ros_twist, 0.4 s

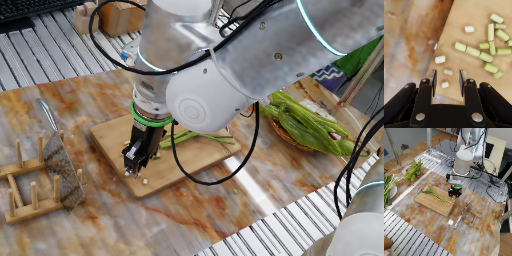R 427 102 50, 0 0 -100, 44 -90 0, 32. Camera -18 467 793, 48 -53 -70, -54 -81 24

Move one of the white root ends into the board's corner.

twist: {linear: {x: 0.000, y: -0.001, z: -0.012}, angular: {x: 0.00, y: 0.00, z: 0.00}}
gripper: {position: 0.032}
